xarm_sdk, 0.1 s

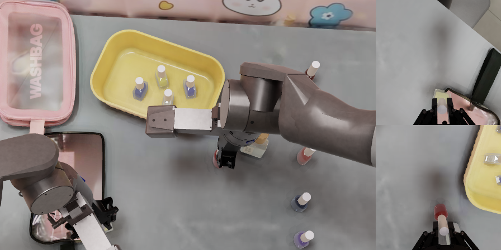R 379 -8 83, 0 10 -100, 100 0 0, 16. L 222 192 58, -17 -15 -97, -64 76 0, 15. Camera 147 30 966, 30 3 -95, 10 -99 0
right.set_servo_cartesian([378.7, -7.9, 83.3, 179.9, -5.7, 90.3])
right.set_gripper_position(192)
left.set_servo_cartesian([221.6, 191.6, 57.9, -179.9, -13.1, -139.9])
left.set_gripper_position(187)

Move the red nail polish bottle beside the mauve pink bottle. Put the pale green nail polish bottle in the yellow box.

right.set_servo_cartesian([379.3, -7.2, 120.8, 179.9, -5.9, 90.2])
right.set_gripper_position(67)
left.set_servo_cartesian([222.9, 191.7, 75.0, -179.8, -12.9, -139.9])
left.set_gripper_position(71)
